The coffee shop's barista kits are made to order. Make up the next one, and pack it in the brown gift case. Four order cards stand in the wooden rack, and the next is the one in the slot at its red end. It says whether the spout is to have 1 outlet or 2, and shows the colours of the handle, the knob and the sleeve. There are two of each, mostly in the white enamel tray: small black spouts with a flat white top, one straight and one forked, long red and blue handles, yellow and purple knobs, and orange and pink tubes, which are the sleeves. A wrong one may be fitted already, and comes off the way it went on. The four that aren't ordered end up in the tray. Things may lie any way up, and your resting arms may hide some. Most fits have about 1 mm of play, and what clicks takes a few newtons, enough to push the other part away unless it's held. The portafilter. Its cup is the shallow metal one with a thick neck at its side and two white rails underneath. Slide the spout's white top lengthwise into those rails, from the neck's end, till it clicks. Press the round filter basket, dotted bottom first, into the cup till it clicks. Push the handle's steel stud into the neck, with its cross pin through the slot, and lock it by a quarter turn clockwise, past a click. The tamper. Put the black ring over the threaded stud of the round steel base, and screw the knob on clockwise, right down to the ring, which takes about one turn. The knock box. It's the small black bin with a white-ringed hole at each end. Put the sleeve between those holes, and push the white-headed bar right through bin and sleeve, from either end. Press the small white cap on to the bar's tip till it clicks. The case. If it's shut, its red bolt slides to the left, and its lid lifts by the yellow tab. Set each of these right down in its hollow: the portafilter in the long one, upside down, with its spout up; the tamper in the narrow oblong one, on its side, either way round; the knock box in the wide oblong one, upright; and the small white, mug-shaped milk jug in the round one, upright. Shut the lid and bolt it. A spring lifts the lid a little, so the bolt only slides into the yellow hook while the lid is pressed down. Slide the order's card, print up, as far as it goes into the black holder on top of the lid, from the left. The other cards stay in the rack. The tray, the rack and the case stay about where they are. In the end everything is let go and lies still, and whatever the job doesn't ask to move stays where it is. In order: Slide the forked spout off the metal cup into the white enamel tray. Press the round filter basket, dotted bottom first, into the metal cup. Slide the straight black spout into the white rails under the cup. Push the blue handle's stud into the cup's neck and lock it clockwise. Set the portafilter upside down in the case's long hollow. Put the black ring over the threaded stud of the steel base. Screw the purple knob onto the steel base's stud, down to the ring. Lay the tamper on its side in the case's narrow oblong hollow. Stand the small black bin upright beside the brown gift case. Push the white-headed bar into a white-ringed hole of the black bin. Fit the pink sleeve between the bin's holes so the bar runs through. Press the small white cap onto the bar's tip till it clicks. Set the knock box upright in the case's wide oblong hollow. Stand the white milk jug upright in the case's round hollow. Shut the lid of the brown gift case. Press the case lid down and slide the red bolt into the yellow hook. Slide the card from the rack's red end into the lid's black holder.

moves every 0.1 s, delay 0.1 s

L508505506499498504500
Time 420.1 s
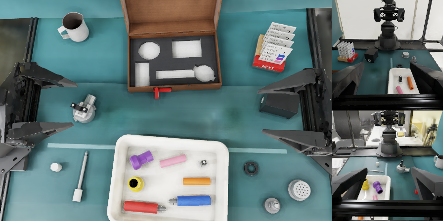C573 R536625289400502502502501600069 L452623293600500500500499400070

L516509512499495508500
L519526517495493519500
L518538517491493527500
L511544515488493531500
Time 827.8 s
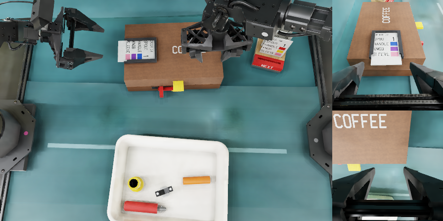C573 R520663334500600500600500503045 L452665349594534503503499400069

hold
hold
hold
hold
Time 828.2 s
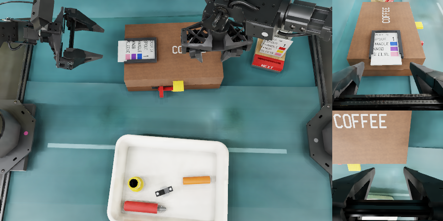C573 R520663334500600500600500503045 L452665349594534503503499400069

hold
hold
hold
hold
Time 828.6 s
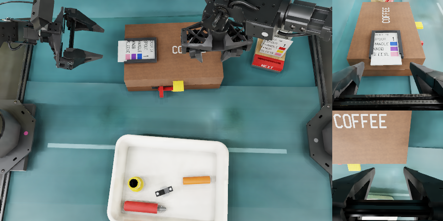C573 R520663334500600500600500503045 L452665349594534503503499400069

hold
hold
hold
hold
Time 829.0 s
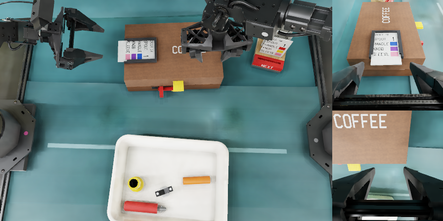C573 R520663334500600500600500503045 L452665349594534503503499400069

done
